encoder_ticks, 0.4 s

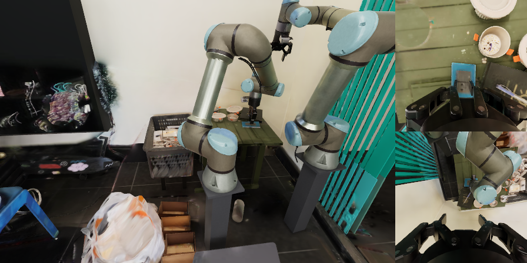R joints 80 -106 97 -99 -94 10, 460 -231 420, 30 -11 -95, 34 94 0, 88. L joints 36 -63 102 -129 -91 55, 451 -133 34, 0 1 -100, 95 -32 -1, 34. Camera -581 531 603, 84 -23 -49, -26 -96 0
2962,842,3147,922,981,2166,88,2452,1327,3213,582,1018,2671,34

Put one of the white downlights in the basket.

2962,842,3147,922,981,2166,88,2455,1322,3220,571,1017,2679,34
